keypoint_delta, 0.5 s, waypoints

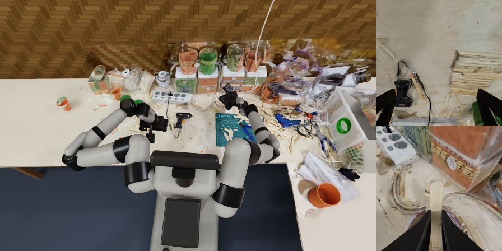R 196 1112 779, -62 54 57, 67 0 74, 12. L -169 1028 525, 1 100 2, -100 1 5, 89. Camera 1207, 0 88 47, 100 0 0

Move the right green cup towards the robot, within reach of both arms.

R499508502490496491504496509 L502500499
